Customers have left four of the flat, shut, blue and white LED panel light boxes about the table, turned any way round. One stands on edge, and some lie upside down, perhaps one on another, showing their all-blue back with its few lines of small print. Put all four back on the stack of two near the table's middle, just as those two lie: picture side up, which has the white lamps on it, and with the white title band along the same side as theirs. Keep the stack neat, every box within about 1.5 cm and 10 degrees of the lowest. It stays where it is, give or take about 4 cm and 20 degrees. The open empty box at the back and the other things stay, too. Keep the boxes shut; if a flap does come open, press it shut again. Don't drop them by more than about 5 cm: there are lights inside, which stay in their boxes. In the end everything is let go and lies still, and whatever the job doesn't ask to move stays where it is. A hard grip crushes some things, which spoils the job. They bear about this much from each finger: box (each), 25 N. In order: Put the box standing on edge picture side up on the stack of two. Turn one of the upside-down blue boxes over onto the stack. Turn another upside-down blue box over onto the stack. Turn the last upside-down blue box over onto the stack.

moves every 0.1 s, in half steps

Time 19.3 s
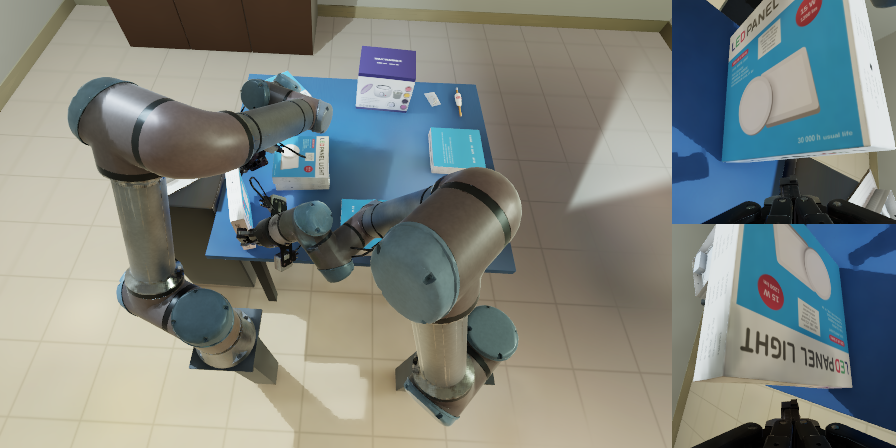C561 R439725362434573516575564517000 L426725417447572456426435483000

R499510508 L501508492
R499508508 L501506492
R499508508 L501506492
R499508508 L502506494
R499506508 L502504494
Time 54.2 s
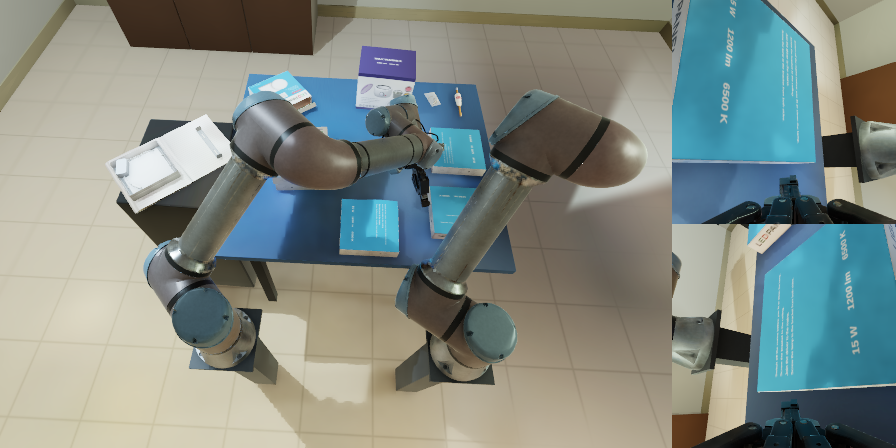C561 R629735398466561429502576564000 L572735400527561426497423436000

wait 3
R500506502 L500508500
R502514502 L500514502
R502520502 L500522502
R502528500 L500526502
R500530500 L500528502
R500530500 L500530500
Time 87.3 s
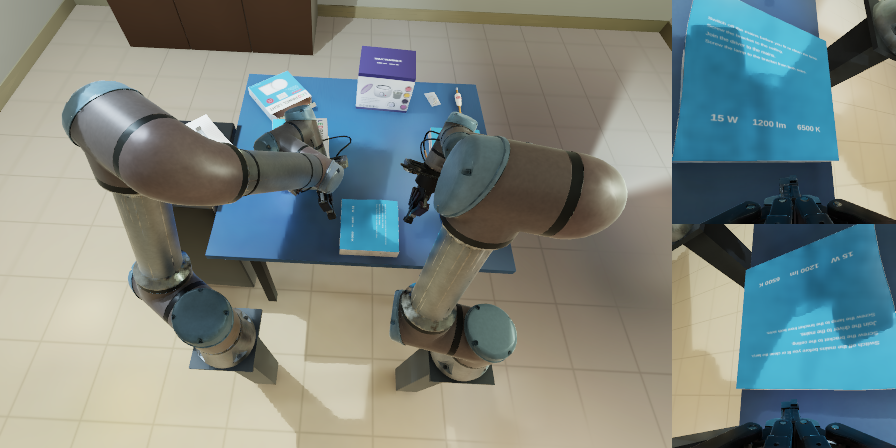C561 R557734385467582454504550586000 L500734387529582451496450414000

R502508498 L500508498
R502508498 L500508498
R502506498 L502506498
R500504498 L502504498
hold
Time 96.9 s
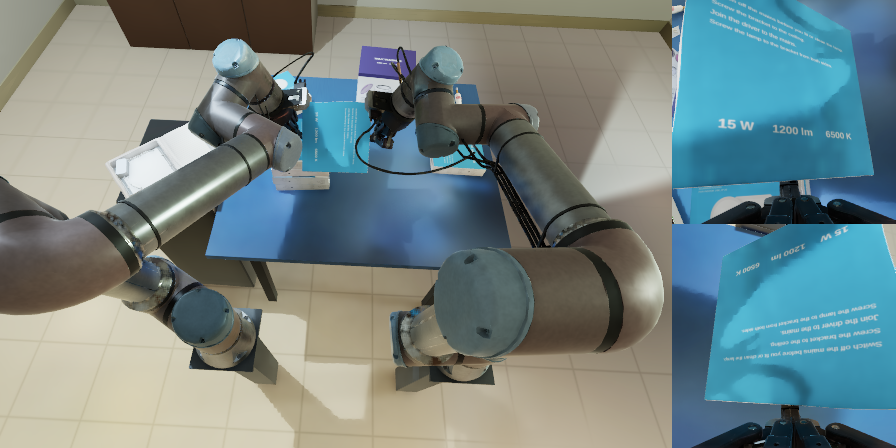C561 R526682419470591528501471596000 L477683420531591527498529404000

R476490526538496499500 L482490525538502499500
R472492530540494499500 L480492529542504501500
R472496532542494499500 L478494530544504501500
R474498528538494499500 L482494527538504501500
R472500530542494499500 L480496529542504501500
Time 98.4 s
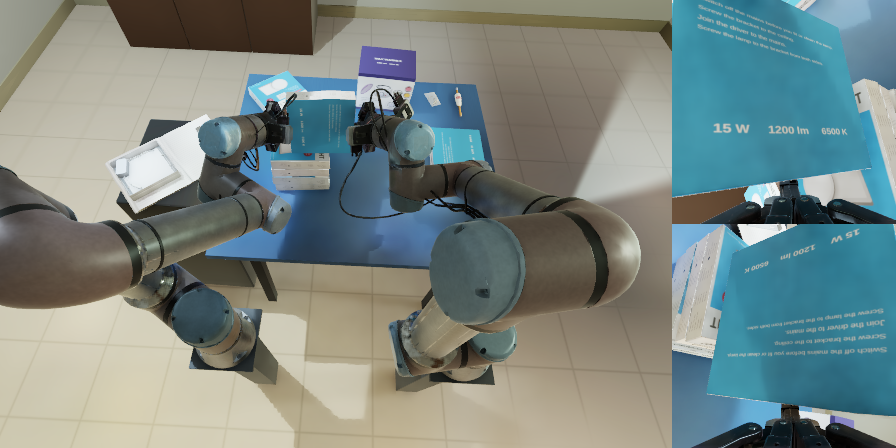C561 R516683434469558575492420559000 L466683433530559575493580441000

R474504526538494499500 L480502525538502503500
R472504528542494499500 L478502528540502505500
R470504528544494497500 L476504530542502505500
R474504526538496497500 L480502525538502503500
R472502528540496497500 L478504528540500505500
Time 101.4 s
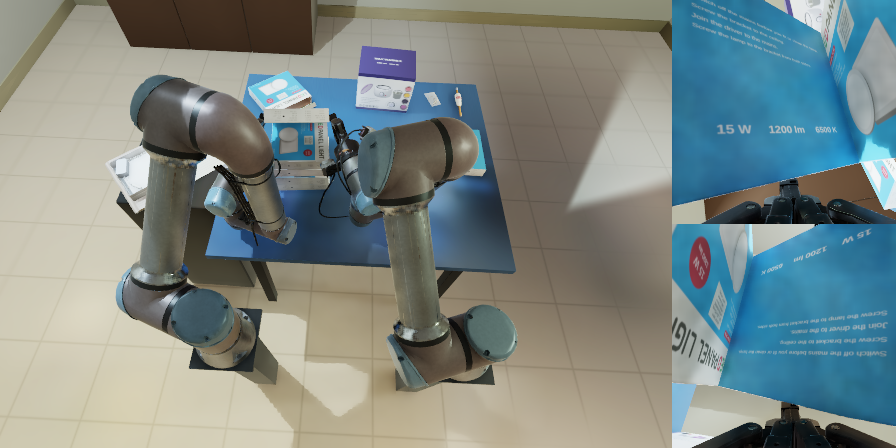C561 R499694452466494594484402488000 L449694450527494596483598511000

R496526472478498500500 L504530474478502500500
R496528472472498500500 L504532476472500500500
R496524476474498500500 L504526478474500500500
R494526478474498500500 L505528482474500500500
R495526482474498500500 L503528486474500500500
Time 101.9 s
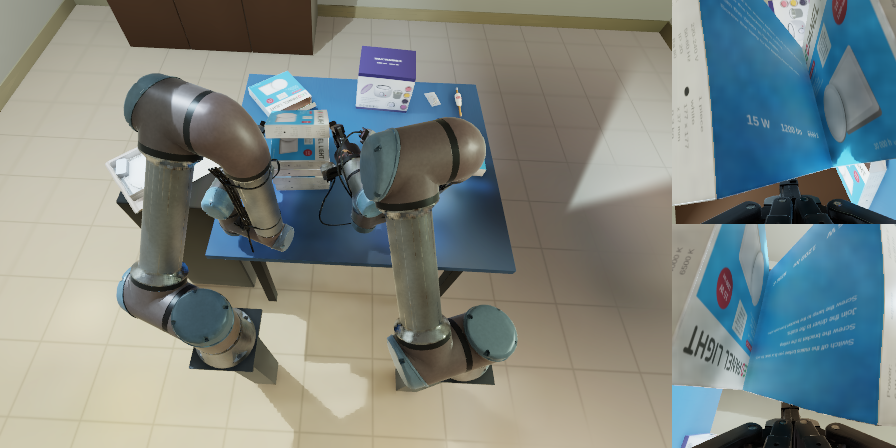C561 R499698449466506594484401500000 L449698447527506596484599498000

R495526486476498500500 L503528488474500500500
R495526488476498500500 L503528490476502500500
R493524488478498500500 L503526492478502500500
R493520490482498499500 L504522494482502499500
R493518492484498499500 L504520496484502499500
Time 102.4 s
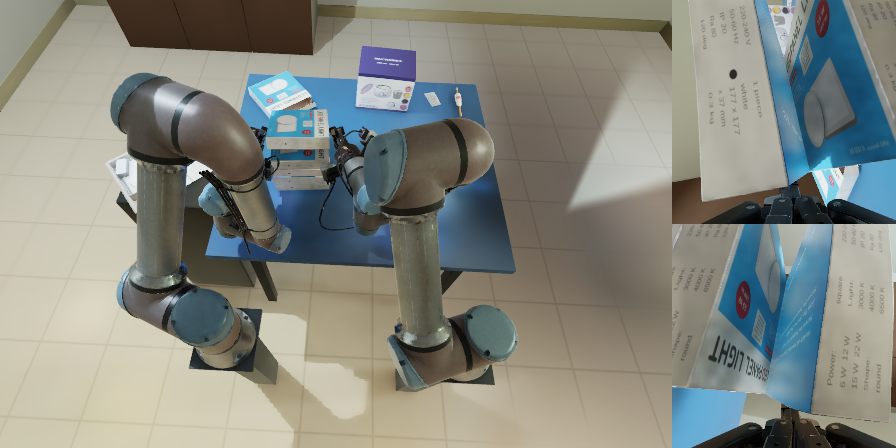C561 R499702447466517592483402512000 L449702445528518595484598487000

R494516494488498499500 L502518498486500499500
R494514496488498501500 L502518498488500499500
R494514496490498501500 L502516498490500499500
R494512496490498501500 L502516498492500499500
R496512496492500501500 L502514500492500499500
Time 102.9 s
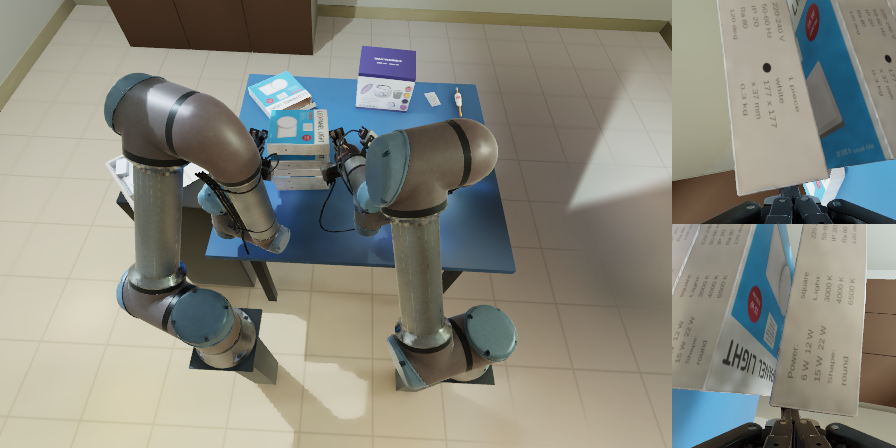C561 R499705447466523591483403518000 L449705445527523593484597481000

R496510498492500501500 L504512500492502501500
R496508498494500500500 L504510500492502501500
R496508498 L504510500494502500500
R494506498494498500500 L502508500
R494506498 L502508500496500500500
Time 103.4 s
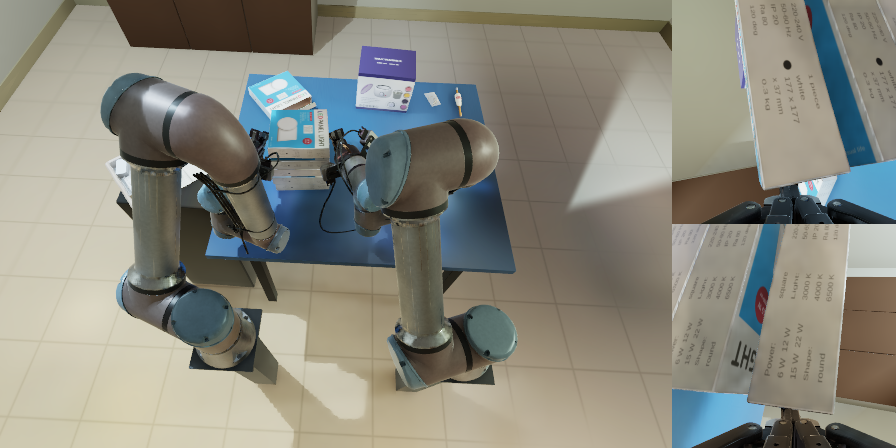C561 R499707447467526591483404521000 L449707445528526592484596477000

R494506498 L502508500494500500500
R494506498494498500500 L502508500
R496506498 L502508500
R496506498 L502508500494500498500
R496506498494498500500 L502508500
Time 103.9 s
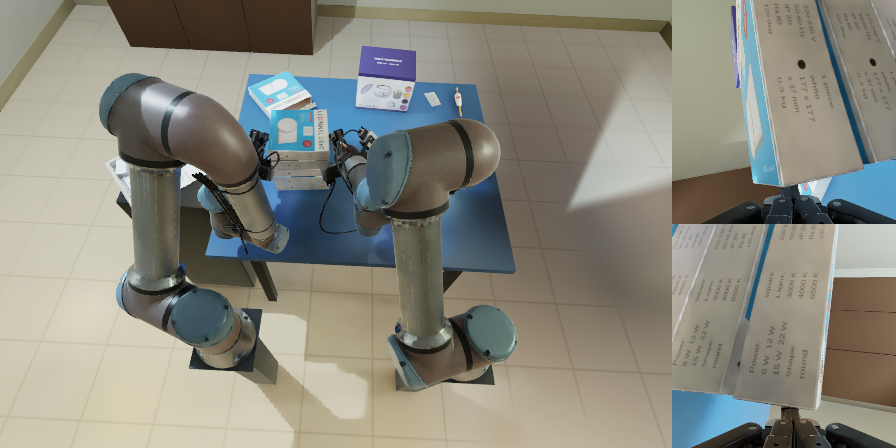C561 R499708446466529590483404524000 L449708445527529592484595475000

R496506498 L502508500
R496506498 L502508500494502498500
R496504498 L502506500
R496502498 L502504500
R496500498
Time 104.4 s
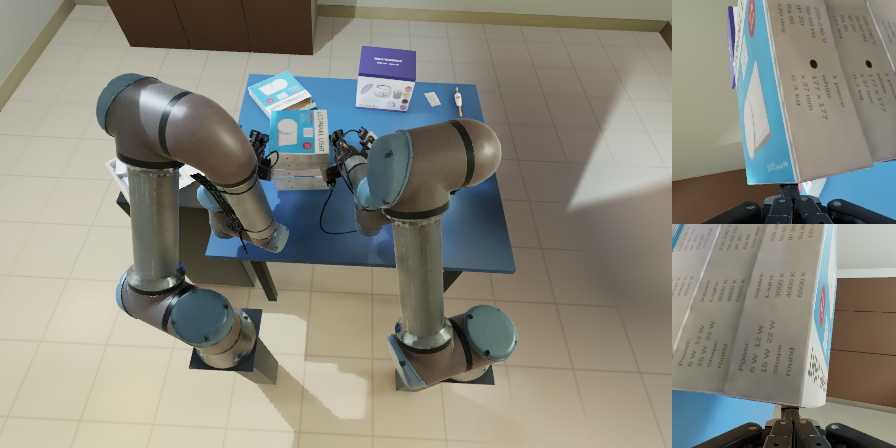C561 R499709446466530589483405526000 L449709445528531591485595472000

R496498498
R496498498
R496498498
R496498498
R496498498
R496498500
R508498499 L490500501
R520498501 L478498500
R526496500 L472498500
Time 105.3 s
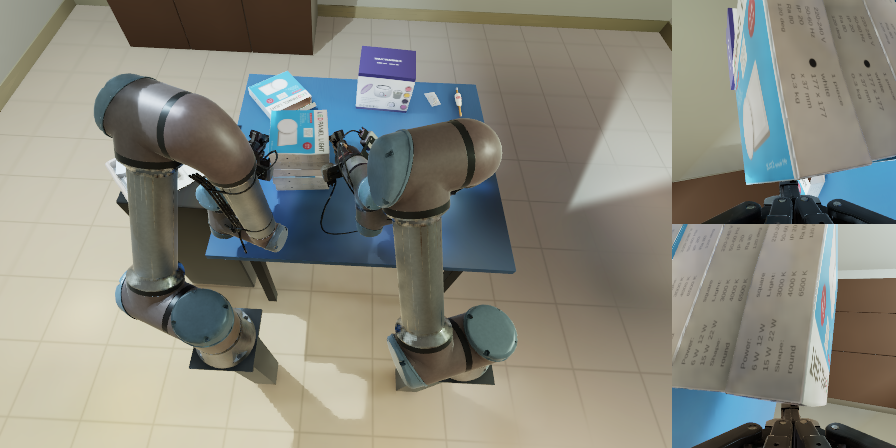C561 R500709446465530589483405526000 L449709445529531591485595472000

R524460500 L474452500
R516422501 L480404501
R510398501498502494500 L496374500498498496500
R508384503495502490500 L508358499495498490500
R514386505490504479500 L528364498488498477500
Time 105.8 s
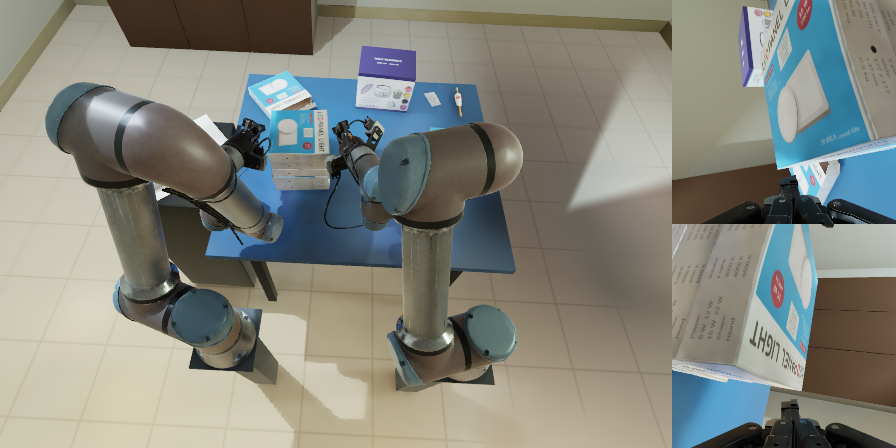C561 R503699446466532589481406527000 L447697445529532590486595471000

R521392509488506469500 L546374497482498467500
R527404512485506461500 L558394496475498458500
R533416514483506455500 L568410495471496452500
R539428515479504451500 L572424495468496448500
R545436517476504450500 L574434495466494446500
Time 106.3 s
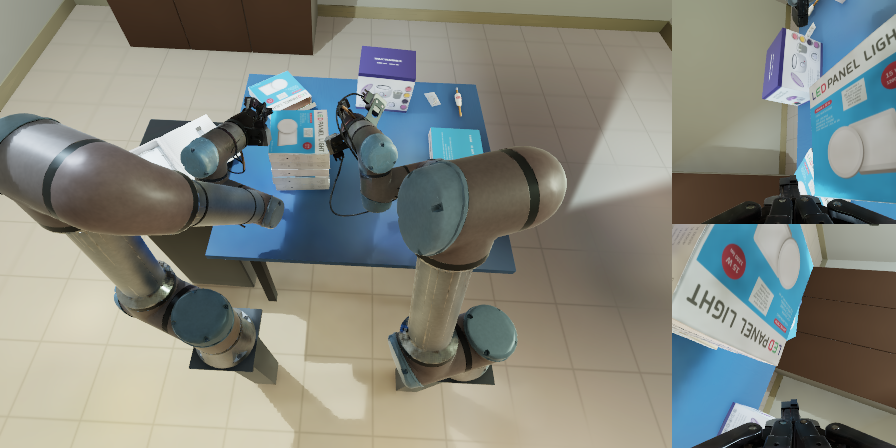C561 R507686448477545586464414535000 L455681444535536587507591459000

R543448517479502453500 L568446495469494452500
R541456515481500459500 L560454498471494458500
R537464513484500465500 L552460498475496464500
R533470512486500471500 L544466499478496469500
R531472514486500473500 L542468499480496471500
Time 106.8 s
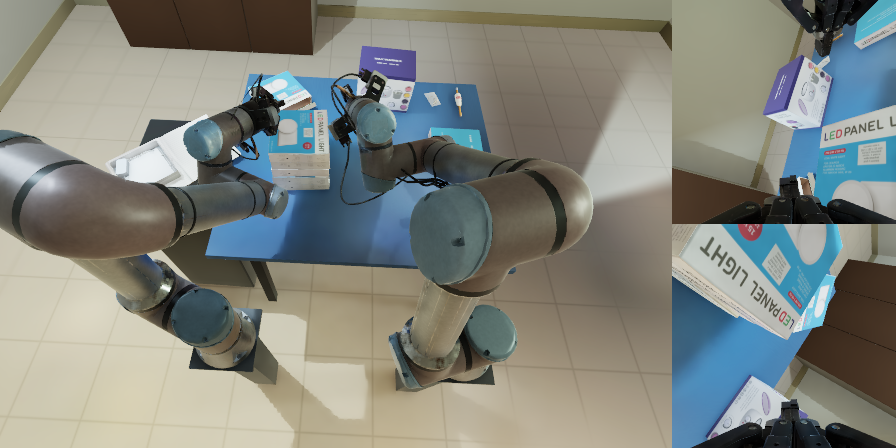C561 R513680450488557581447427543000 L464675444541540582527580447000

R531472514486500475500 L540470497480496473500
R531472514486500475500 L540470497480496473500
R529474512486500477500 L538472497480496475500
R531474512486498477500 L538472499480496475500
R531474512484498477500 L538470499480494475500
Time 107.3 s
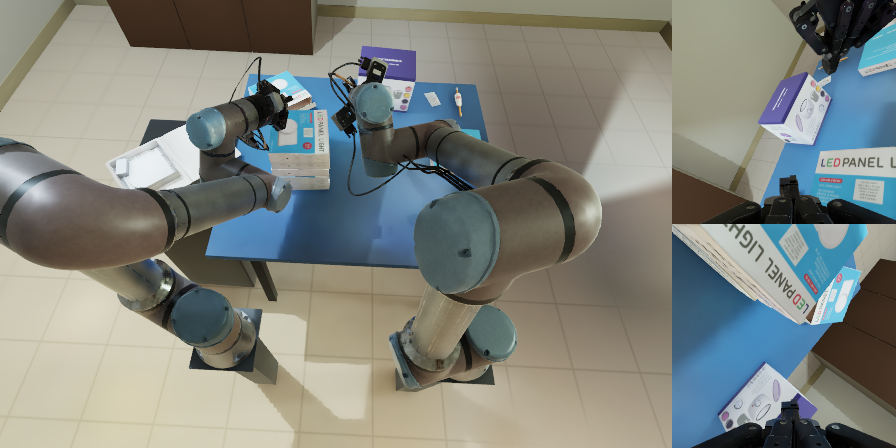C561 R517677452495564576438438548000 L470671443545543578539570440000

R531474514484498475500 L540470499478494473500
R529474512484498477500 L538470499480494475500
R529476514484498477500 L540470497478494475500
R529476514484498477500 L540470497478494475500
R531476514484498475500 L540470497478494475500
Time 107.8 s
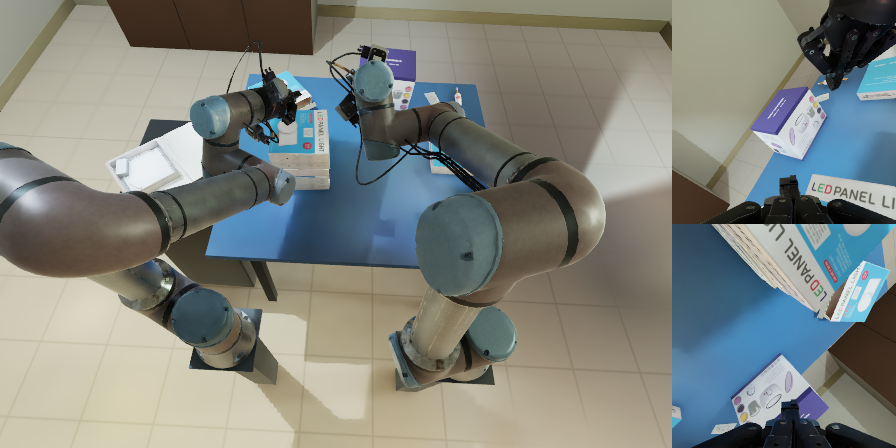C561 R521674454503571570431451552000 L476667443548546575549557434000

R529478512484498477500 L538472499478494477500
R531478512484498477500 L538472499478494477500
R531478512482496477500 L538470499478494475500
R531478514480496477500 L540470499476494476500
R529478514483496479500 L538470497478494477500
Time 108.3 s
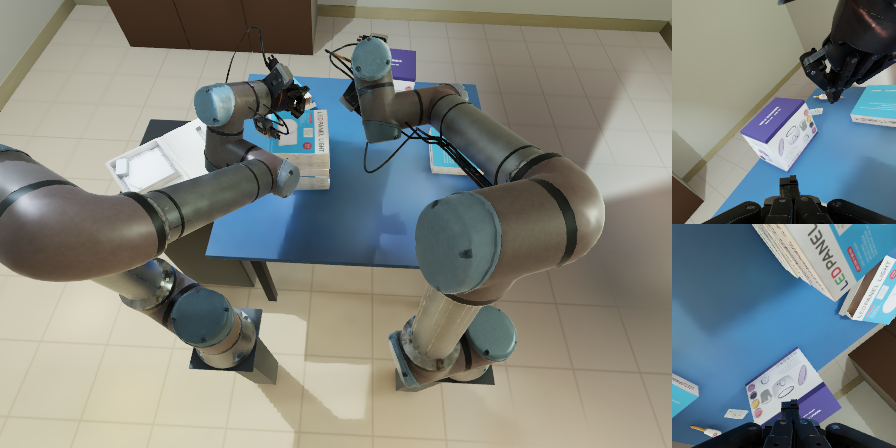C561 R526671456510576564424464555000 L482663443552548571557542430000

R529478514483496479500 L538470497478494477500
R529478514483496479500 L538470497476494478500
R531476514480496477500 L540470497476494478500
R529478512481496479500 L538472497476494478500
R529478512481496479500 L540472499476494478500
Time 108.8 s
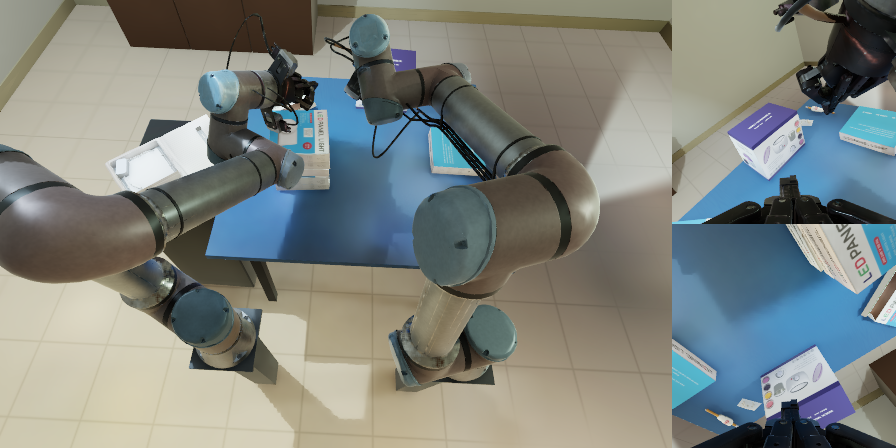C561 R530668458518580557420478556000 L488659442555550567563526427000

R531476512481496479500 L540472499477492480500
R531476512479496479500 L540472499474492478500
R529478512481496481500 L538474499477492480500
R529478512479496481500 L538474499475492480500
R529478512479494481500 L538474499475492482500
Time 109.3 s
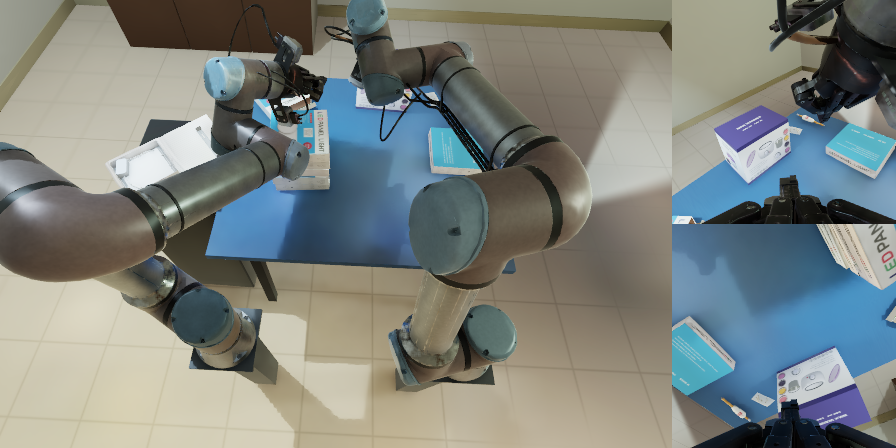C561 R534665459525584548417492556000 L494656442559552562568510428000

R531478514479494479500 L540472499475492480500
R529478512479494481500 L538474497475492482500
R531478512479494481500 L540474497475492482500
R531480512479494481500 L540474497475492482500
R533480514479494481500 L542474499473492482500
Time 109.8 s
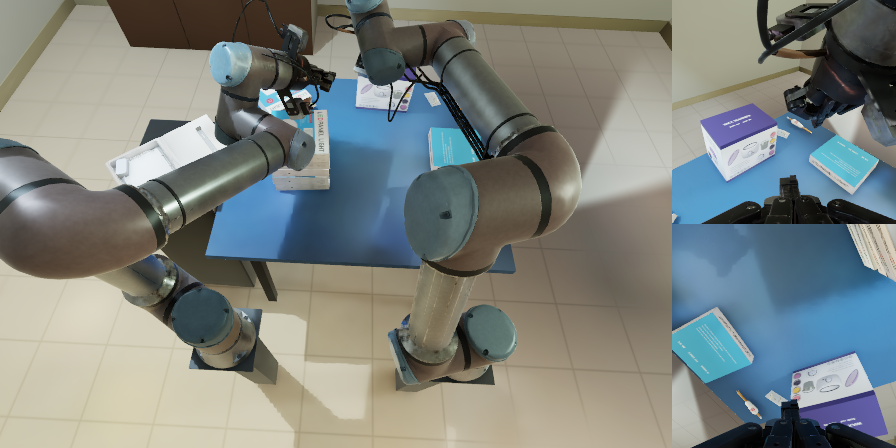C561 R539663461532586540415507553000 L500652441561554558571493430000

R531482514479494483500 L538474499475492482500
R533484514479494483500 L540478499475492482500
R533486514477494484500 L542480499473492482500
R535488514477494484500 L544482499473492482500
R533490514477496486500 L544484499473492484500
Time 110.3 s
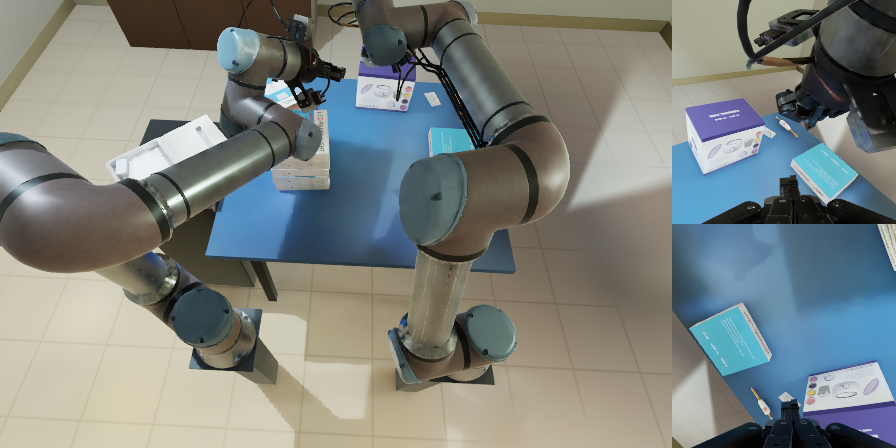C561 R543660463538587531415520549000 L506649441564556553573477435000

R533496514477496486500 L544490497473492484500
R533500514475496486500 L546496497473490484500
R535504516475494484500 L546502497473490484500
R533504514477494486500 L544504499473490484500
R533510514477494486500 L544510499473490484500
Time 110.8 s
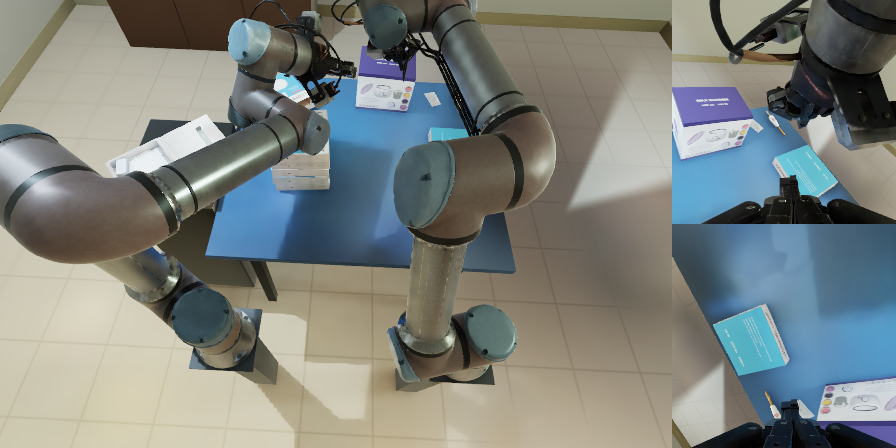C561 R548661465544587521416533543000 L513648441567557548573462443000

R531514512475494486500 L542514499473490484500
R531516512475494486500 L542520499471490484500
R529518512475494488500 L538520499473492486500
R527520512475494488500 L538524499473492486500
R527522510475494488500 L536526497471492486500
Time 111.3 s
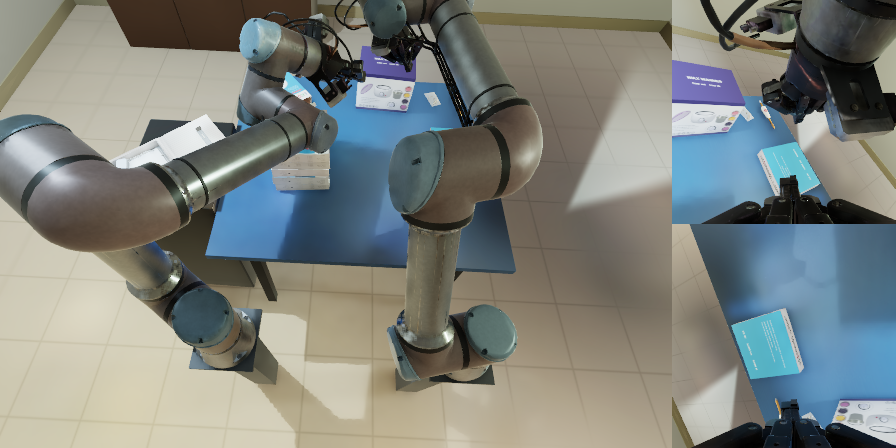C561 R553663466550586511417543535000 L519651440569558543572449453000

R527524510473494488500 L536530497471490486500
R525522510475496490500 L534528498473490488500
R525524510475496490500 L534530500473490488500
R525524510473496490500 L536530499471490488500
R525526510473496490500 L536530499471490488500
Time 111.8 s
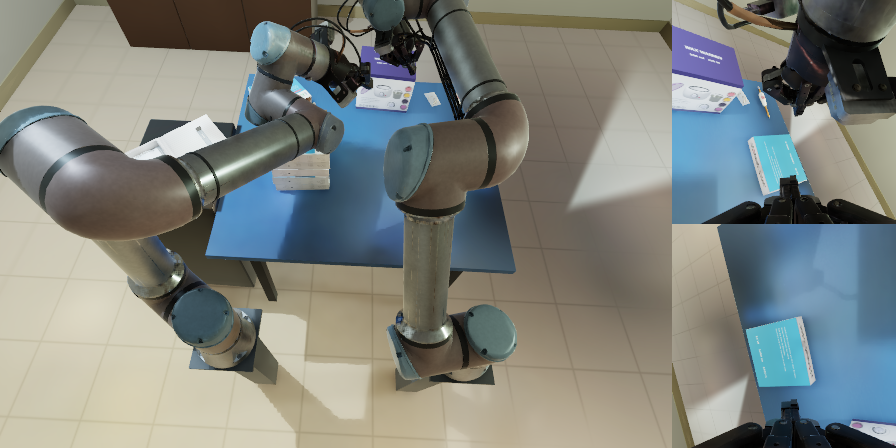C561 R556667468554584501419552527000 L524656440571560538570438465000

R523524508473494490500 L534530500471490488500
R525526508475496492500 L534530500473490488500
R525526510475496492500 L536530499473490490500
R525526510475496492500 L536530499473492490500
R525526510475496492500 L536532499473492490500
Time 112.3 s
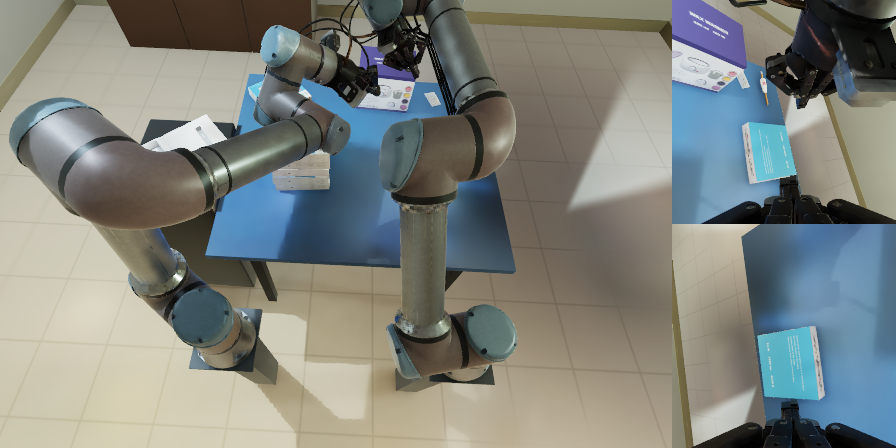C561 R560671469558581491421559517000 L529661440573560532568430479000

R523524508479496493500 L532528500477492492500
R523524508482496495500 L532528500481494493500
R523524510486498495500 L532528500484494495500
R523526510488498497500 L534530500486496495500
R523526510488498497500 L536530499488496495500
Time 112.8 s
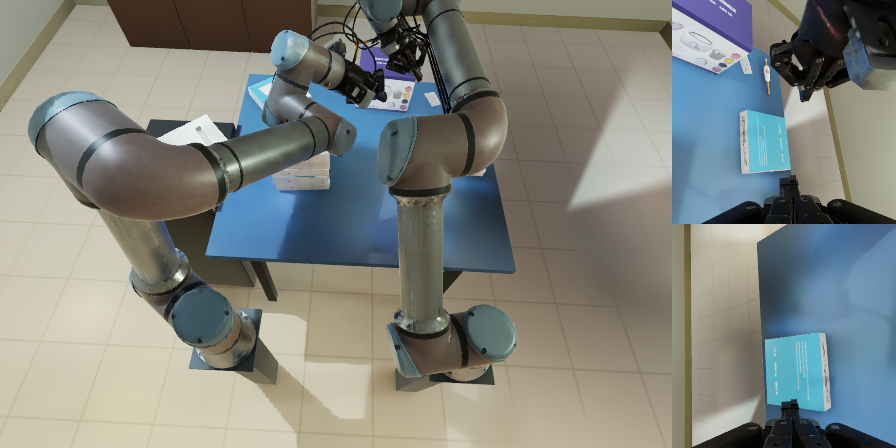C561 R563675470560578485422562510000 L534665439574561528566426488000

R525528510488498497500 L536532499488496495500
R525528510488498497500 L536532499488496497500
R525528512490498497500 L536532499488496497500
R521522511492498497500 L530526500490496497500
R521522511494500498500 L530526500494498498500
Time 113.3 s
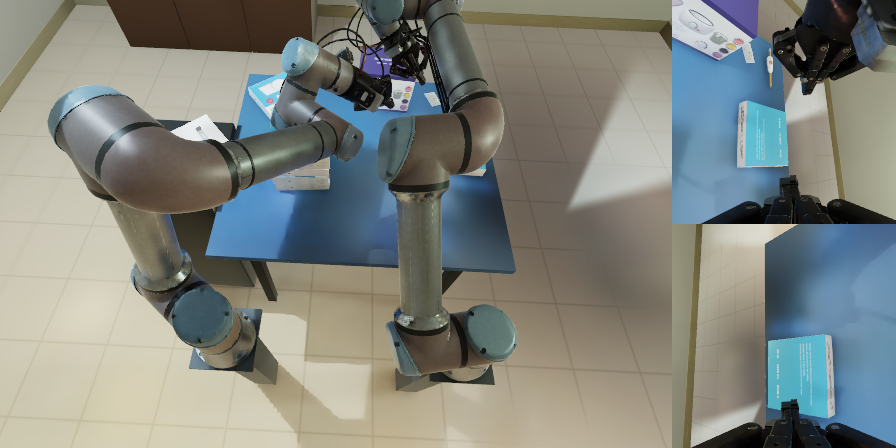C561 R566679472562576481423564506000 L539670439575561526565424494000

R521524511 L532526500
R523526510 L534528500
R523528510 L534530500
R525530510 L536532499
R525532510 L536532499
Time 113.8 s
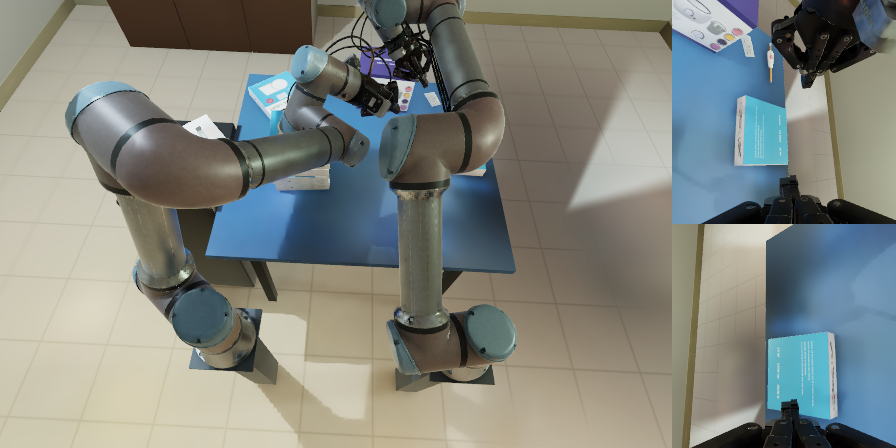C561 R569683473562576480423564505000 L544675439575561526564424495000

R525530510 L536534499
R523528510 L534532500
R523528510 L532530502
R521526511 L530528502
R519524509 L526524502
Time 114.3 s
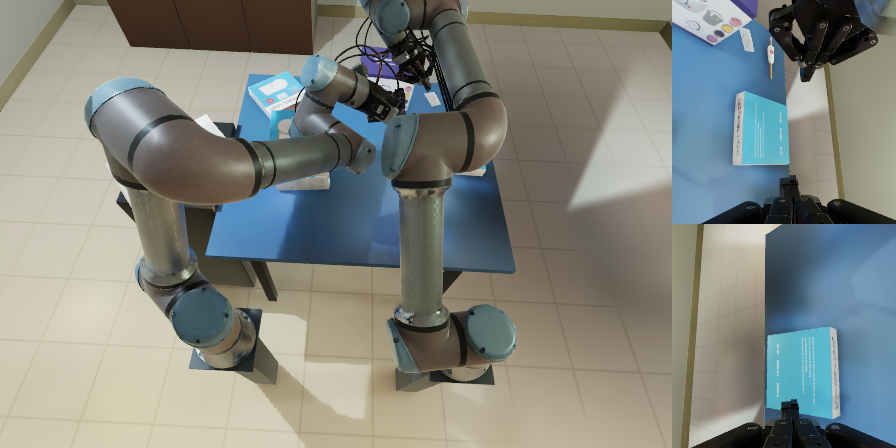C561 R573687475562576480423564505000 L549679438575561525564424495000

R519522509 L524522502
R517520507 L522520500
R515518507 L520518501
R512516505 L518516501
R512514505 L518514501
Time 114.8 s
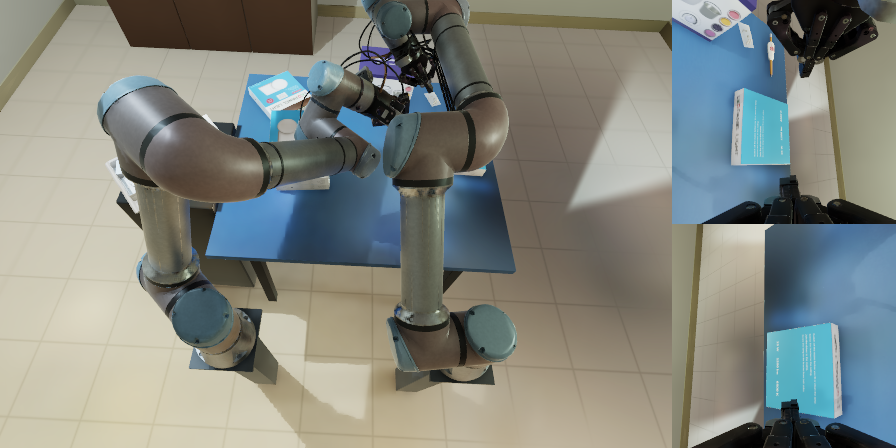C561 R575690476562576480423564505000 L552683438575561525564424495000

R510514505 L516512501
R510512505 L514512501
R510512503 L512510501
R508510503 L510510503
R508510503 L510508503
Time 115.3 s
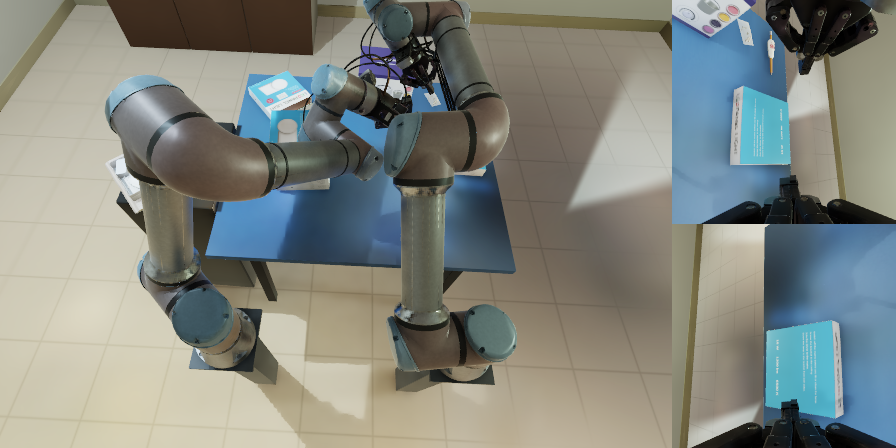C561 R576691476562576480423564505000 L554684438575561525564424495000

R506508504 L510506503
R506508504 L508506501
R506508504 L508506501
R506508502 L506506502
R506506502 L506504502
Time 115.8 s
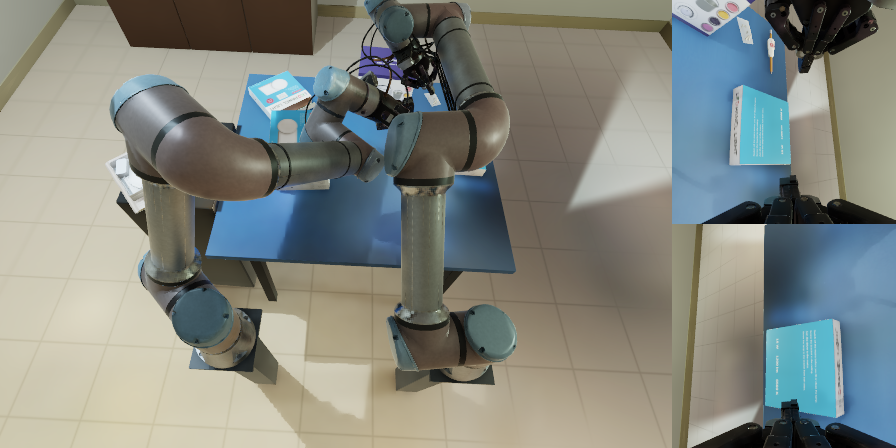C561 R577692477562576480423564505000 L556686438575561526564424495000

R506506502 L506504502
R504506502 L506504502
R504506502 L506504502
R504506502 L506504502
R506506502 L506504504
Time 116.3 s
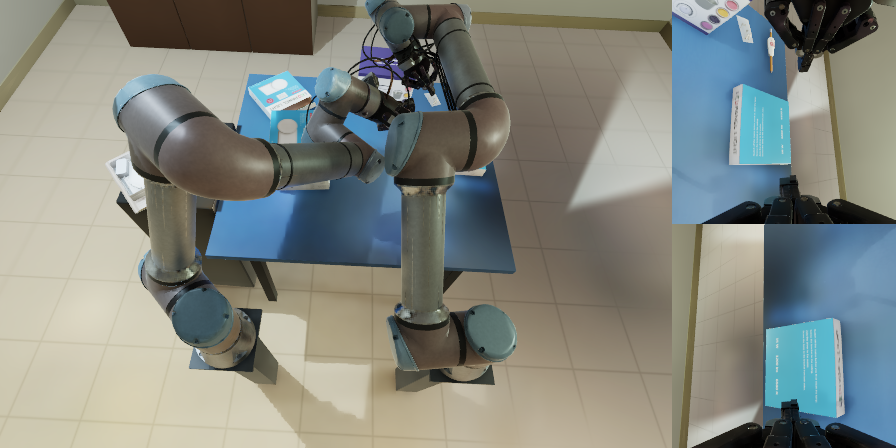C561 R578693477562576480423564505000 L556686438575561525564424495000

R506506504 L508504503
R506506504 L506504504
R504506502 L506504502
R502504502 L504502502
hold
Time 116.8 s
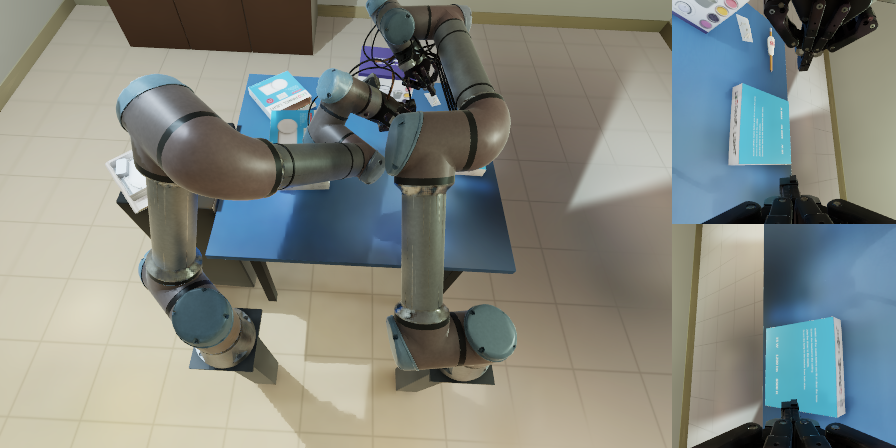C561 R578694477562576480423564505000 L557687438575561526564424495000

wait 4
R506506504 L508508501
R512514505 L516516501
R519520507 L524524498
R521524509 L530528498
R523528508 L534532498
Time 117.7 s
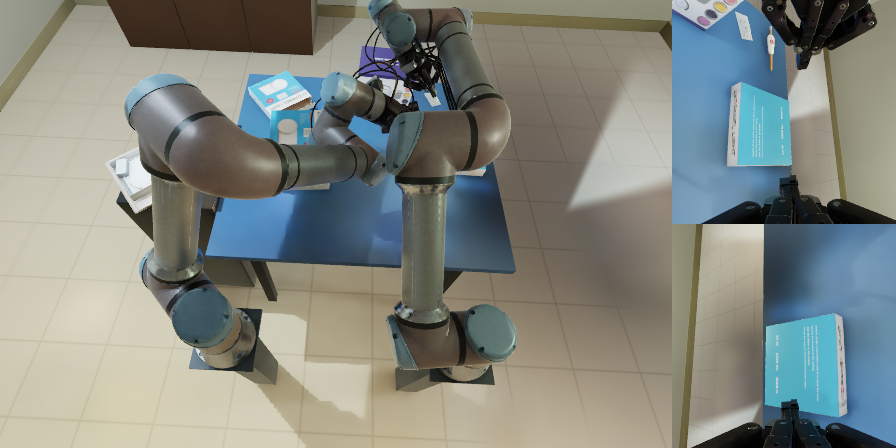C561 R580696478562576480423564505000 L560689438575561526564424495000

R523530510 L536534497
R523530510 L536534497
R523528510 L534532498
R523528510 L534532498
R523528510 L534532498
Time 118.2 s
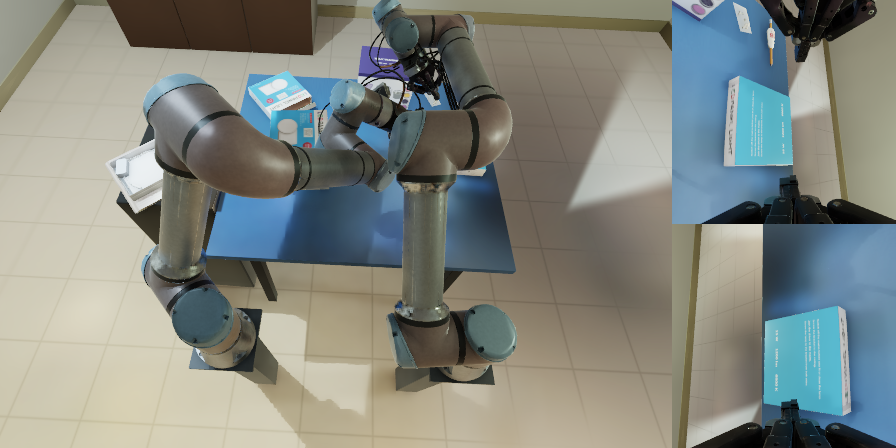C561 R584700480562576480423564505000 L565694438575561526564424495000

R523530510 L534532498
R523530510 L534534498
R523530508 L536534497
R523530508 L536534497
R523530508 L536534499
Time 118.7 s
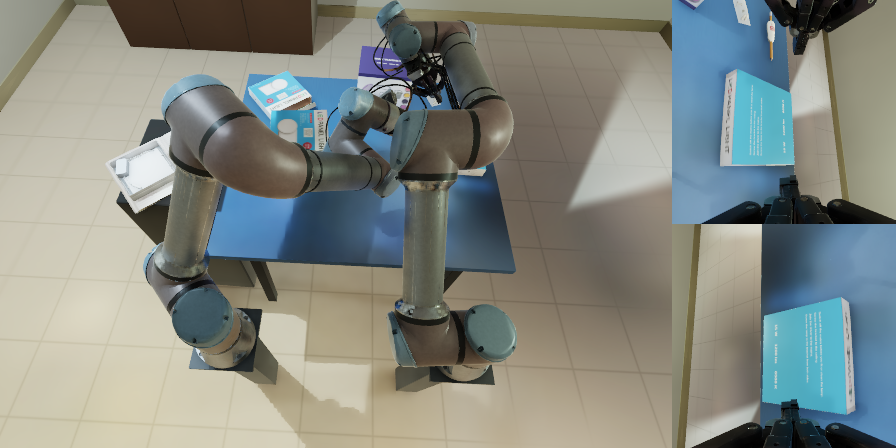C561 R587704481562576480423564505000 L571699438575561526564424495000

R523528508 L534532500
R523528510 L534532498
R523528510 L534532498
R523530510 L534534498
R523530510 L534534498
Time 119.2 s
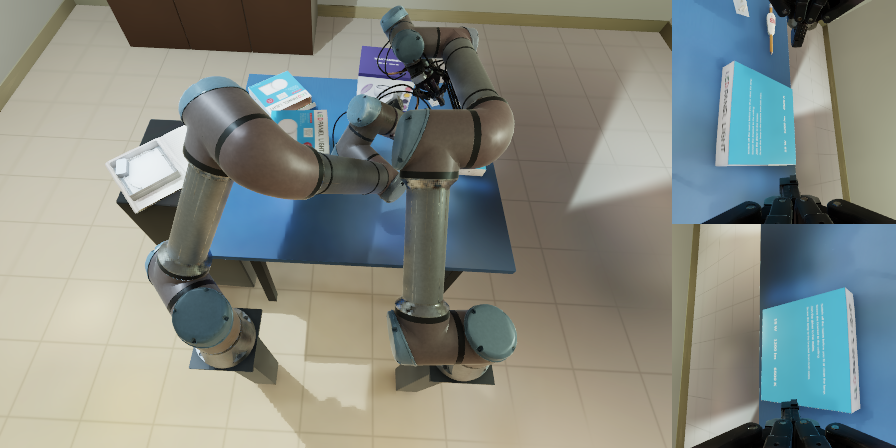C561 R590709483562576480423564505000 L576704438575561526564424495000

R523530510 L536534497
R523530510 L536534497
R523530510 L536534497
R523528508 L534532498
R523528508 L534534498
